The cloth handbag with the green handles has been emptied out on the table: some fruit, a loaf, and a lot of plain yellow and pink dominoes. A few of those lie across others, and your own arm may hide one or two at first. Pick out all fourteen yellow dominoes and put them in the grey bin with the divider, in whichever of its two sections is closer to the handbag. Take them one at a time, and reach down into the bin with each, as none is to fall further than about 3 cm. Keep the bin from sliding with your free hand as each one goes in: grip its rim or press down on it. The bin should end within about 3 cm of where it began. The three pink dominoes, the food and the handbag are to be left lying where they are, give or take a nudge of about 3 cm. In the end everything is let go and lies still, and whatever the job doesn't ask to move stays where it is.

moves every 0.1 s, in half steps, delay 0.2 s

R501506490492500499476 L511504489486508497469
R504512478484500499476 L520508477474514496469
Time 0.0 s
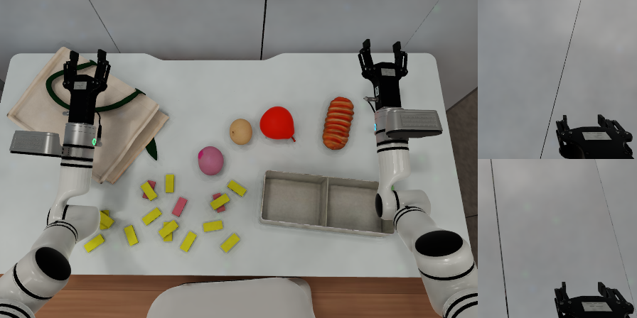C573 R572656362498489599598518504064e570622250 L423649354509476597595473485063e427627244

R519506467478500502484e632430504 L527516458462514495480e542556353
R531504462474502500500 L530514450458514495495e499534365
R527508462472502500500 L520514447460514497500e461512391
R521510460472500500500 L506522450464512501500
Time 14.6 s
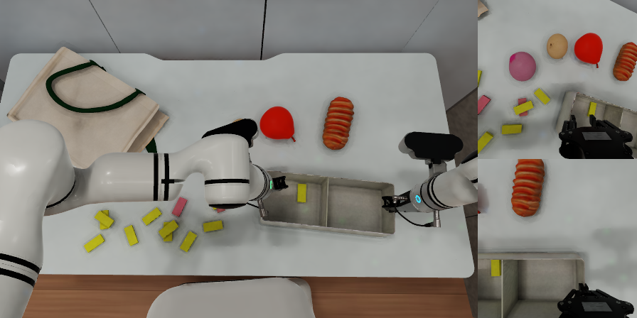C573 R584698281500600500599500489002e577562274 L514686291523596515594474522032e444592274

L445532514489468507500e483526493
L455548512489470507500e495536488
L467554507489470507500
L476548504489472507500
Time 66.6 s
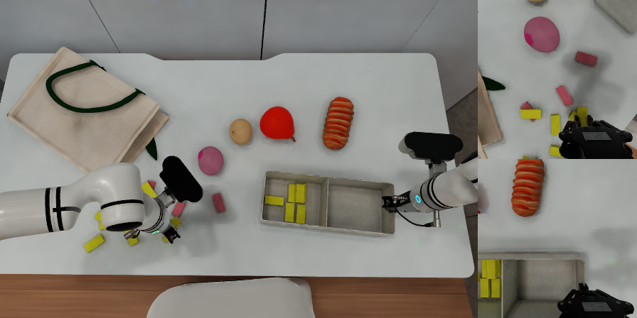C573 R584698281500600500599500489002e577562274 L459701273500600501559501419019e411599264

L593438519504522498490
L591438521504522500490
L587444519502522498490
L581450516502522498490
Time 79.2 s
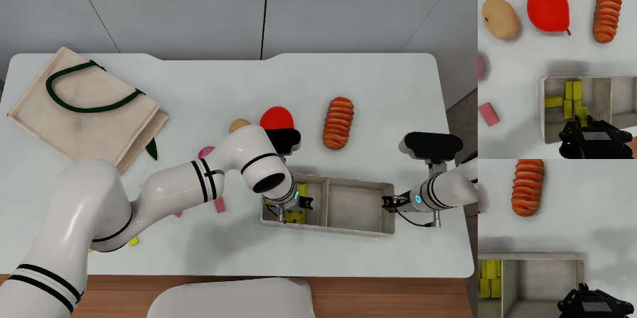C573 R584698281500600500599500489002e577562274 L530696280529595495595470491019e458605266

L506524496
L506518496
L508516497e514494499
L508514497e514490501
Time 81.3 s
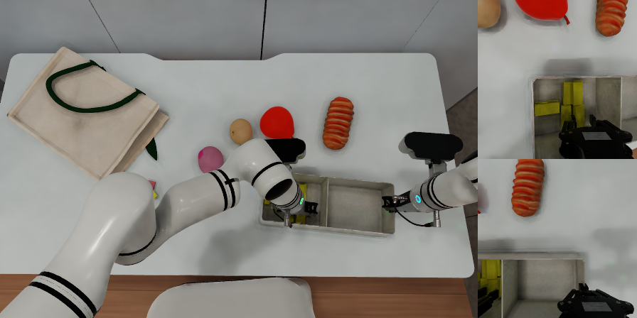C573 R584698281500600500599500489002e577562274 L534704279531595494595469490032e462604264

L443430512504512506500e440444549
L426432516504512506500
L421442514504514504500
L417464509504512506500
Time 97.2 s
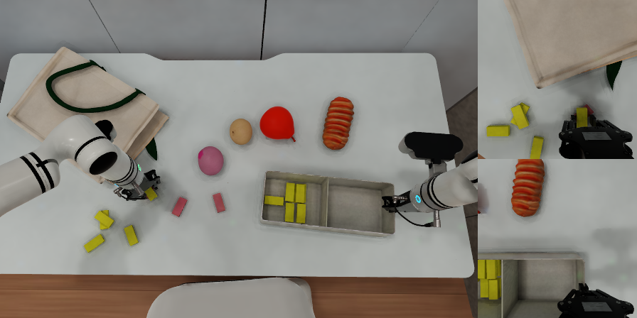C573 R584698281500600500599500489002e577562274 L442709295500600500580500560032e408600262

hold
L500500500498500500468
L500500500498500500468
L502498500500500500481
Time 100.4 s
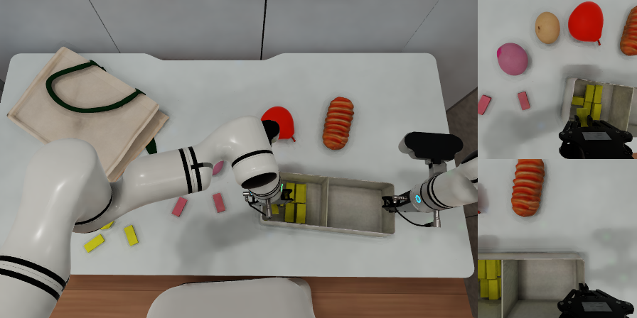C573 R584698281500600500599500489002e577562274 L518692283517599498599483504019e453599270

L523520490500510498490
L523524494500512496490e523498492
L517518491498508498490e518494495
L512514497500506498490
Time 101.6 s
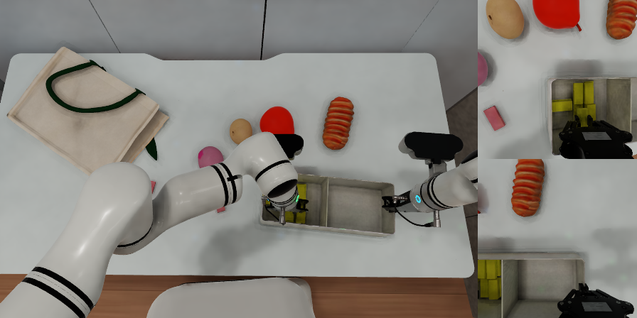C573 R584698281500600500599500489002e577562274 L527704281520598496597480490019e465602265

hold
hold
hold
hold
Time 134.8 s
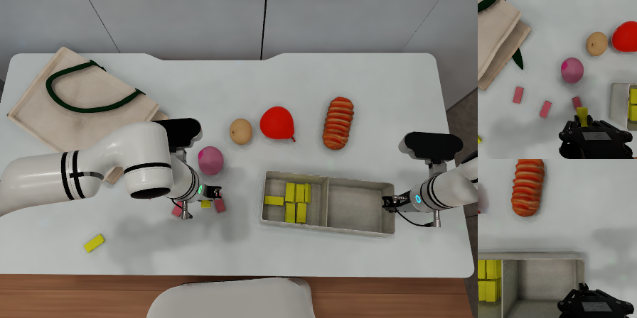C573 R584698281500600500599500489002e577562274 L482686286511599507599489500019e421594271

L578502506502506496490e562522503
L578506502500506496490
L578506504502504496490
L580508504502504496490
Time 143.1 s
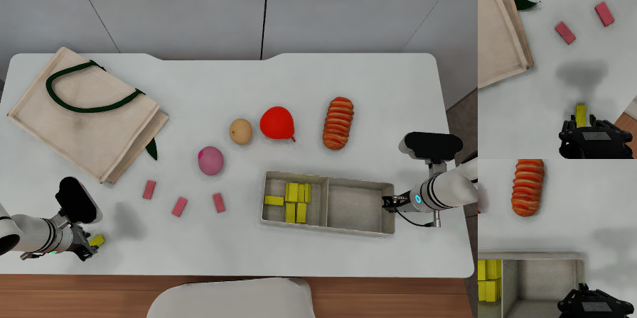C573 R584698281500600500599500489002e577562274 L411706264500600500560500420032e382585239

L502500496
L502500496
L502500496
hold
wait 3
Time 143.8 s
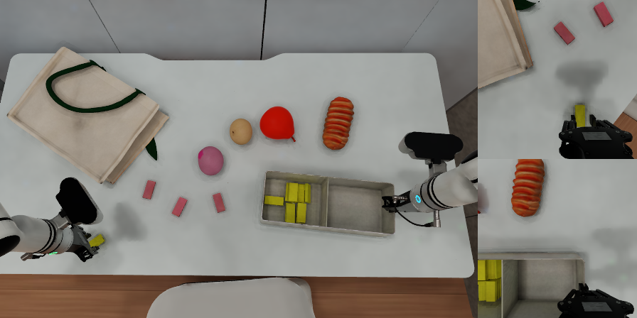C573 R584698281500600500599500489002e577562274 L411707263500600500560500420032e382586239

L500508500
L500514502
L502512500500502500500
L502512500
L502514500
L502516500e501520490
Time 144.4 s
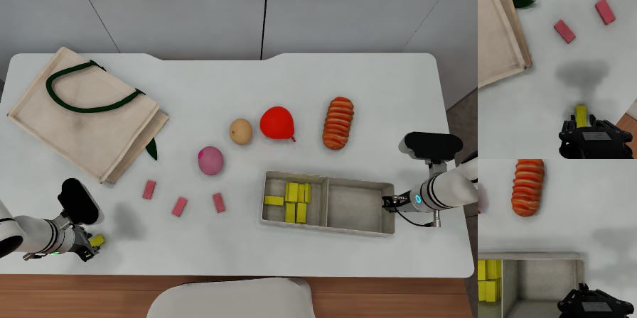C573 R584698281500600500599500489002e577562274 L411708264500600500560500420032e383587239

L502510500e501516490
L500506496
hold
hold
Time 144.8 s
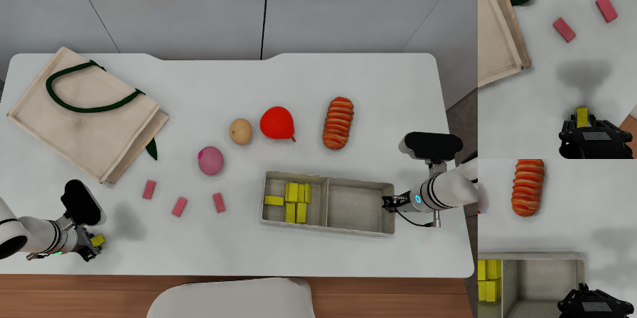C573 R584698281500600500599500489002e577562274 L411711263500600500560500420032e383590238

hold
hold
L502500502500500500468
L502500502500500500468
L500498500500500500481
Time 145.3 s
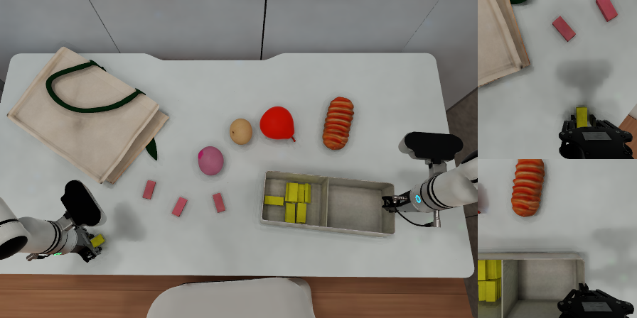C573 R584698281500600500599500489002e577562274 L411711263500600500560500420026e383590238

L500498502500500500482
L504482502500500500482
L508464503502502500482
L531448509502506500490
L549440514502510500490
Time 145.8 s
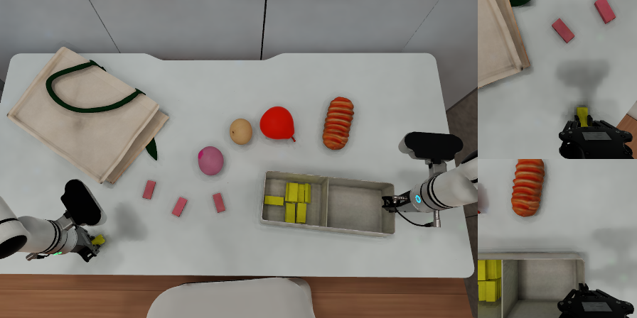C573 R584698281500600500599500489002e577562274 L412709263500600500560500420019e383589239

L574436524502514498490
L580436522502514500490
L583444521502514498490e525506540
L577454518502516498490e527512538
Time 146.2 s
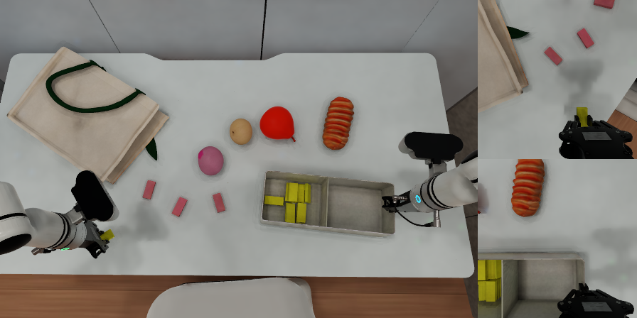C573 R584698281500600500599500489002e577562274 L423697266500600501555500416019e384584243

L567464509502512500490
L567466511502514498490
L567468513502514498490
L565470513502514498490
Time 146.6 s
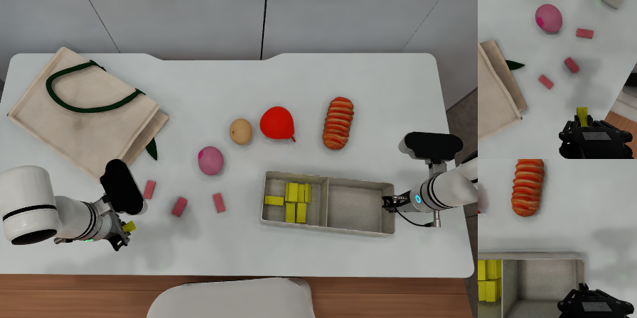C573 R584698281500600500599500489002e577562274 L437688269501600502547502412019e390585252

L569472512502516498490
L567474511500514498490
L569478512500514498490
L569480514502512500490e555516536
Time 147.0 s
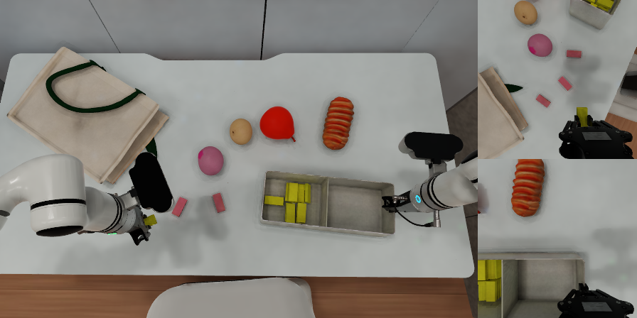C573 R584698281500600500599500489002e577562274 L450682272502600504539502408019e398586260

L571482512502512500490e559518535
L571484510500514498490
L571486510500514498490
L571488512502514498490
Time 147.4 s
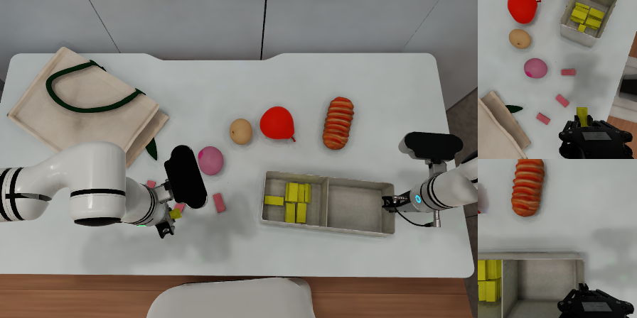C573 R584698281500600500599500489002e577562274 L465678276503600504530503405019e411587268

L571490510502514498490
L571490510502512500490
L571492510502512500490
L573492510500514498490
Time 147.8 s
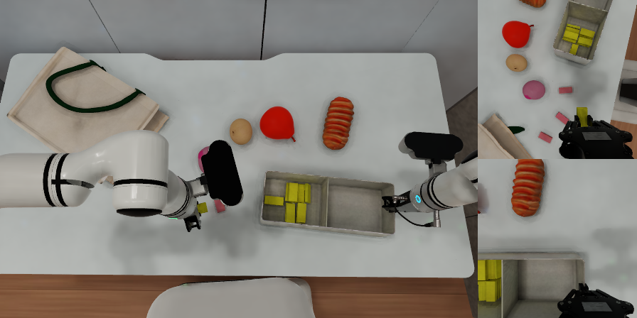C573 R584698281500600500599500489002e577562274 L479676279504600506522505403019e423587273

L572494508500514498490
L574496508502514498490e566510503
L574502508502514498490e568512499
L570508508500512500490
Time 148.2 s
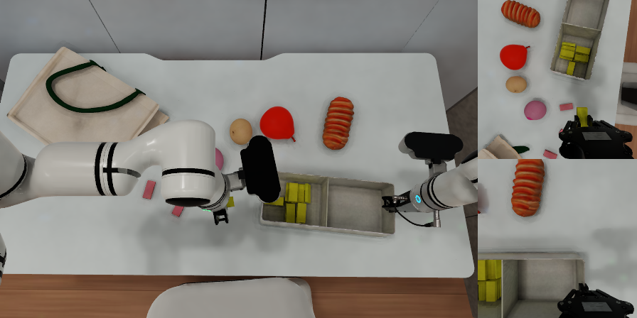C573 R584698281500600500599500489002e577562274 L491674281505600506514506401019e434587276

L569514510502512500490
L572520508502514498490
L563532509502514498490
L556540508502512500490
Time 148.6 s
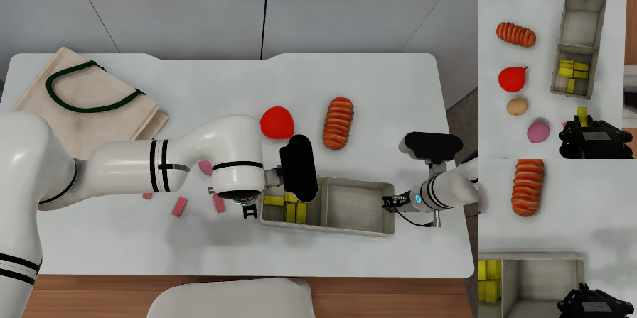C573 R584698281500600500599500489002e577562274 L505676284506600507505507400019e447589275

L546550506500512500490
L542556505500514500490
L526560504502512500490
L520556500502510500490
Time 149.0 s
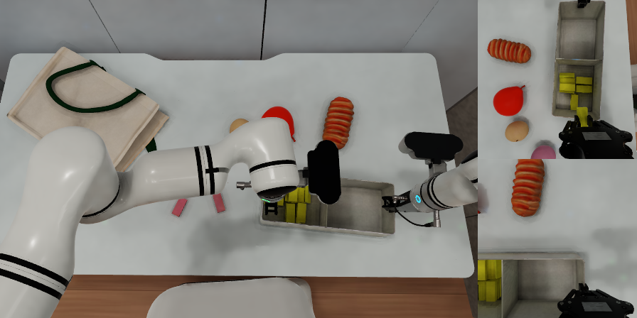C573 R584698281500600500599500489002e577562274 L516686287507599507495508400019e458593271

L508536497500506500490
L504530498
L504534502500502500490
L502526500e510500495
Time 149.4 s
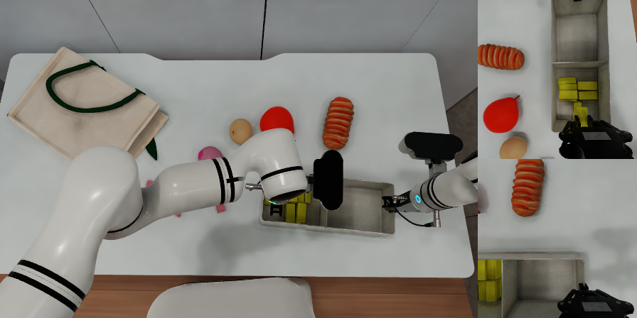C573 R584698281500600500599500489002e577562274 L519694287508599508490509401019e463597268

L502522496e510496497
L504518500
L502516500
L502514496
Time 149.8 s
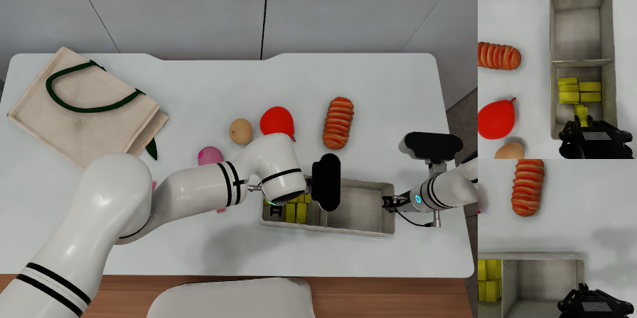C573 R584698281500600500599500489002e577562274 L519699288508599508490509401019e465598267

L502516498
L502514500
L502514498
L502514498
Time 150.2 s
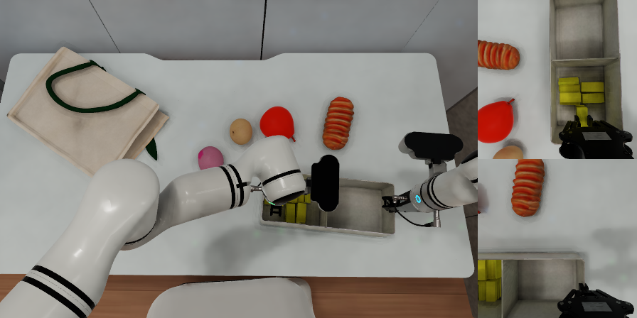C573 R584698281500600500599500489002e577562274 L519702288508599508490509401019e466599265

L502508496e506494500
L502504496e502490504
L502498502
L500498504
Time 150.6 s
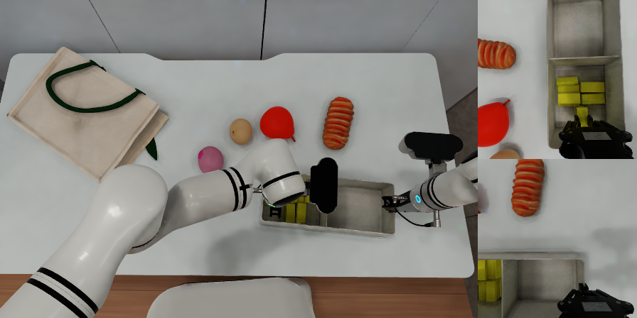C573 R584698281500600500599500489002e577562274 L520704287508599508489508401019e468600264

hold
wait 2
L500500500500500500514
L500500500500500500514
L500498500500500500511
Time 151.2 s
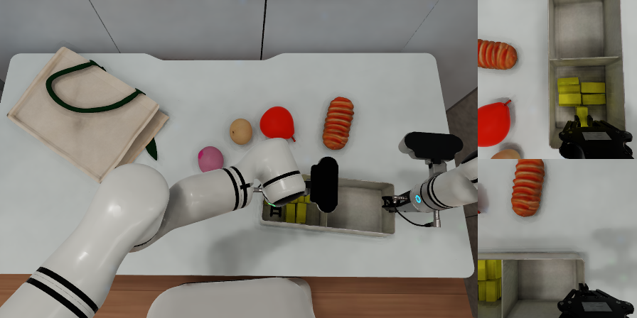C573 R584698281500600500599500489002e577562274 L520704288508599508489509401020e468599265

L500496500
L498482498
L496470498
L494448502
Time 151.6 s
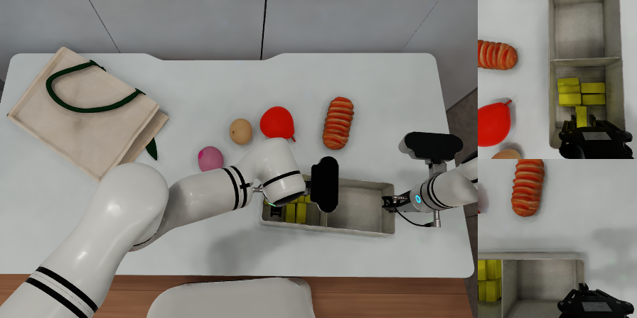C573 R584698281500600500599500489002e577562274 L520703287508599508490508401031e467598265

L492432501e477444532
L482418505e465434537
L467410507
L455424512
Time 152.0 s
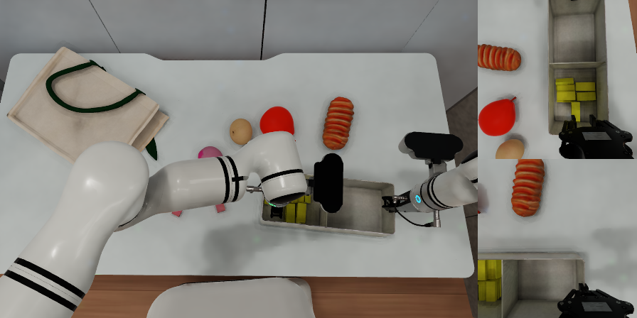C573 R584698281500600500599500489002e577562274 L519693286508599507489508401031e463591270

L451440514
L455458512
L465466509
L480482504
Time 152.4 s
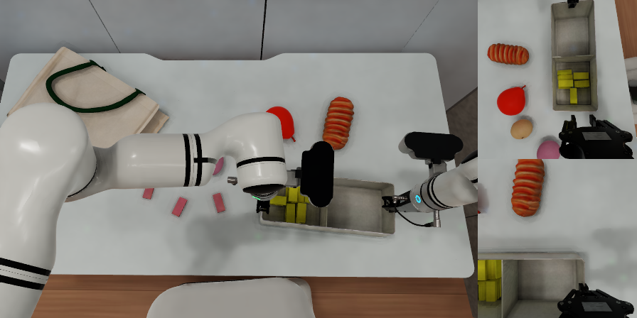C573 R584698281500600500599500489002e577562274 L510679287508599508489509401031e454581276

L494494504
hold
hold
hold
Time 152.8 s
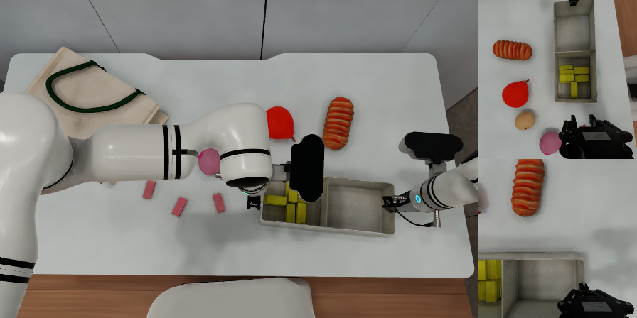C573 R584698281500600500599500489002e577562274 L507676288508599508489509401031e450578277

R500500500500500500534
R500500500500500500534
R500500500500500500526
R500498500500500500508
R500486500
R500474500
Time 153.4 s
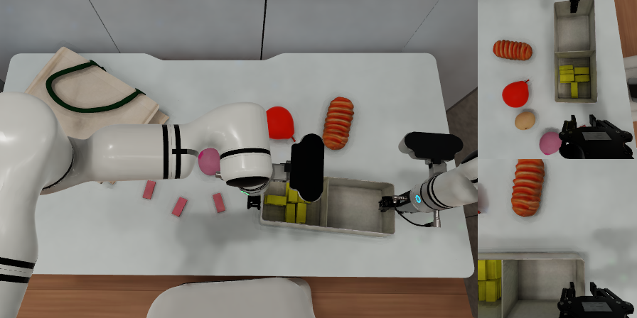C573 R584698281500600500599500489034e577561274 L507676288508599508490509401031e450578277

R500456502
R500442502
R498438506
R495440508
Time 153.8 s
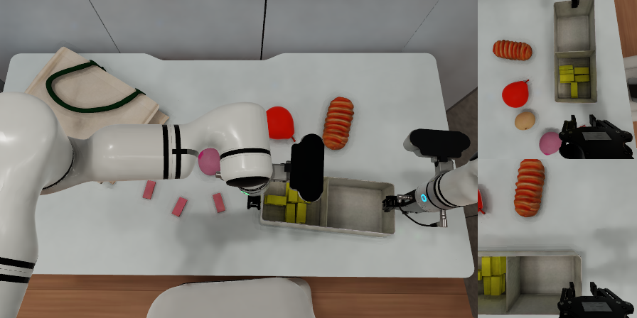C573 R584692280500600499599500489034e576556273 L507676288508599508489509401031e450578277

R496450506
R496458504
R498478502
R498492504
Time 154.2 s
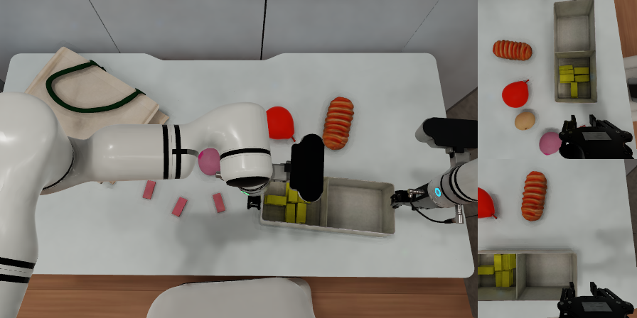C573 R584681281500600499599500489034e573547271 L507676288508599508489509401031e450578277

hold
hold
hold
hold
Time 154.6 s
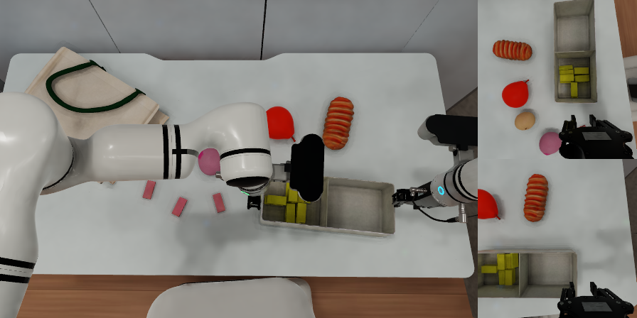C573 R584679281500600500599500489034e572545270 L507676288508599508489509401031e450578277

hold
hold
hold
hold
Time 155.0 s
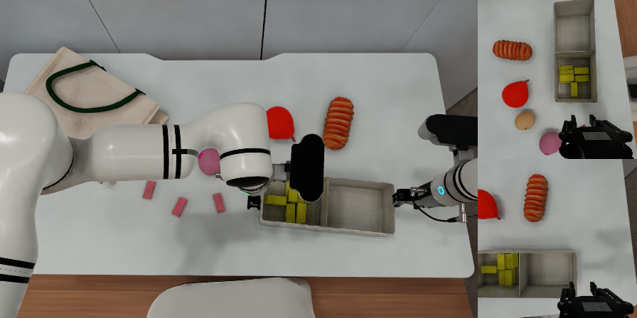C573 R584679281500600500599500489034e572544270 L507676288508599508489509401031e450578277

hold
hold
hold
hold
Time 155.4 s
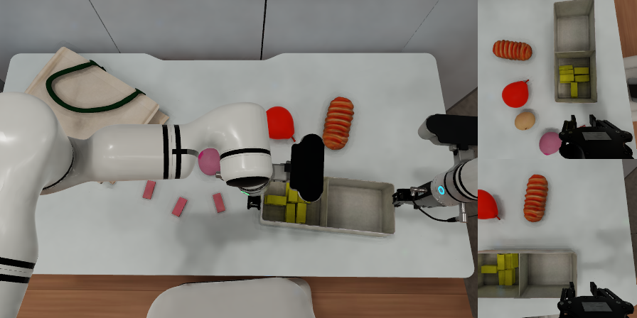C573 R584679281500600500599500489034e572544270 L507676288508599508489509401031e450578277

hold
hold
hold
hold
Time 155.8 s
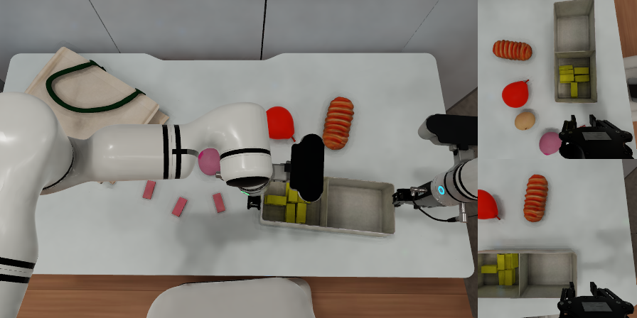C573 R584679281500600500599500489034e572544270 L507676288508599508489509401031e450578277

done
